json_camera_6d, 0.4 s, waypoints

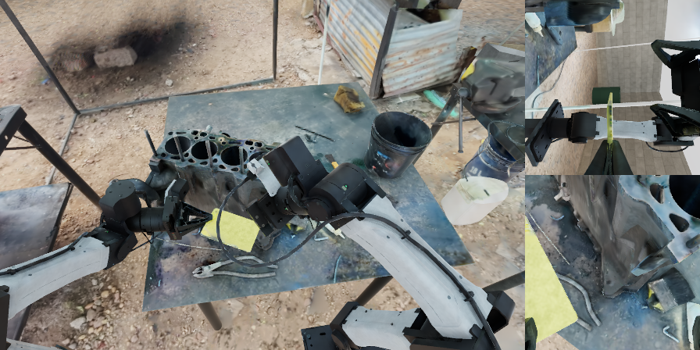R 19 59 606, -35 13 93, 73 -59 36, 96. L -131 101 649, 99 -2 10, 7 -60 -79, 2. Camera 799, 0 -64 -77
{"right": {"position": [0.019, 0.059, 0.606], "rotation": [-0.591, -0.799, -0.108, 0.727, -0.586, 0.358], "gripper": 0.096}, "left": {"position": [-0.131, 0.101, 0.649], "rotation": [-0.074, -0.797, 0.599, 0.072, -0.604, -0.794], "gripper": 0.002}}

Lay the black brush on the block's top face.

{"right": {"position": [0.091, 0.091, 0.706], "rotation": [-0.158, -0.985, -0.073, 0.985, -0.163, 0.063], "gripper": 0.082}, "left": {"position": [-0.190, 0.000, 0.621], "rotation": [-0.226, -0.882, 0.414, 0.051, -0.435, -0.899], "gripper": 0.000}}
